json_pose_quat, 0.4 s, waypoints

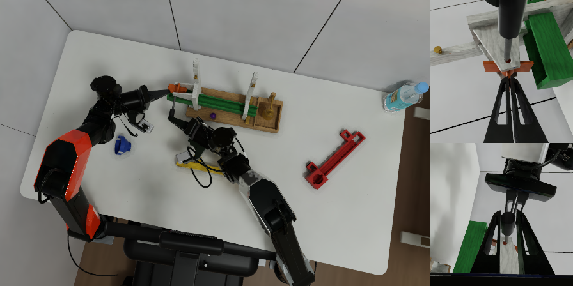R 368 131 132, 28 96 -2, 0 2 100, 13. L 444 170 138, 52 -83 -22, 0 26 -97, 3. Camera 163 -35 1047, 17 3 -98, 21 -98 1
{"right": {"position": [0.368, 0.131, 0.132], "rotation": [0.101, 0.097, 0.706, 0.694], "gripper": 0.013}, "left": {"position": [0.444, 0.170, 0.138], "rotation": [0.213, -0.162, 0.764, -0.586], "gripper": 0.003}}

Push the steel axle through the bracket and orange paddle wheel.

{"right": {"position": [0.369, 0.131, 0.130], "rotation": [0.102, 0.102, 0.709, 0.690], "gripper": 0.000}, "left": {"position": [0.444, 0.169, 0.138], "gripper": 0.000}}
